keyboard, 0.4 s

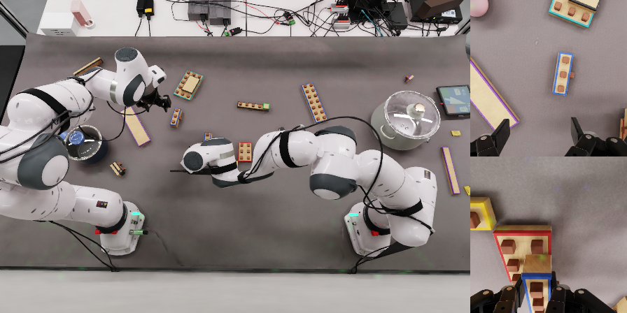R -142 1170 473, 2 87 50, -100 1 3, 32. L -348 1040 594, 0 100 0, 100 0 -3, 76. Camera 1214, -1 94 34, 100 1 0

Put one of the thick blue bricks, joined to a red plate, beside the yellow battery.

R> s1 x32 L> x1
